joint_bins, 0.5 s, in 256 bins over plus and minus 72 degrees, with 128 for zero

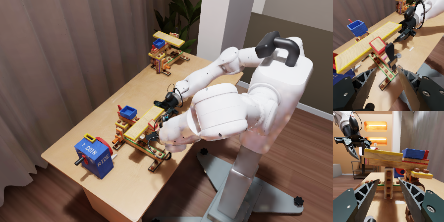R joints -30 -75 -18 -47 83 -38 49, 444 140 126, 1 100 0, 100 -1 0, 49. L joints -82 -40 125 -135 -83 -7 -1, 331 265 181, 53 -36 -77, -68 -72 -13, 48. Camera -79 816 1036, 39 -58 -71, -83 -56 0

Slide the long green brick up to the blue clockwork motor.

128 128 128 128 128 128 128 157 147 173 141 125 146 106 189 155
